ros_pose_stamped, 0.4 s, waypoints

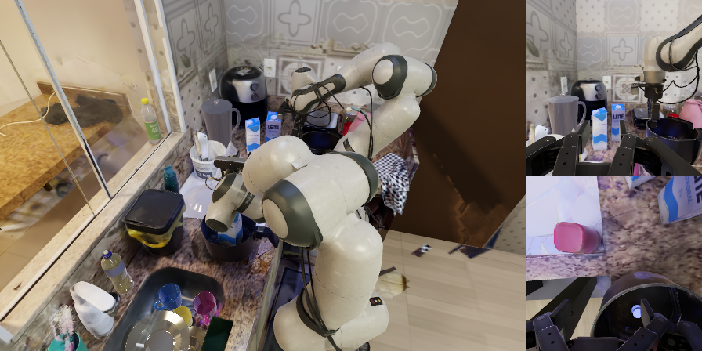R 224 -599 189, -1 -1 -100, -8 -100 1, 89. L 373 -229 341, 8 -100 -1, -100 -8 0, 42. Camera 72 623 1031, 19 -72 -66, -97 -26 0
right_pose: {position: {x: 0.2238, y: -0.5985, z: 0.1886}, orientation: {x: 0.999, y: -0.038, z: -0.004, w: 0.004}}
right_gripper: {position: 0.0892}
left_pose: {position: {x: 0.3727, y: -0.2286, z: 0.3410}, orientation: {x: 0.521, y: -0.481, z: 0.517, w: 0.479}}
left_gripper: {position: 0.0418}

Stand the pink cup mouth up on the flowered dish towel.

right_pose: {position: {x: 0.3079, y: -0.5465, z: 0.1527}, orientation: {x: 0.999, y: -0.042, z: 0.000, w: 0.000}}
left_pose: {position: {x: 0.3730, y: -0.2289, z: 0.3410}, orientation: {x: 0.521, y: -0.481, z: 0.517, w: 0.480}}
left_gripper: {position: 0.0419}
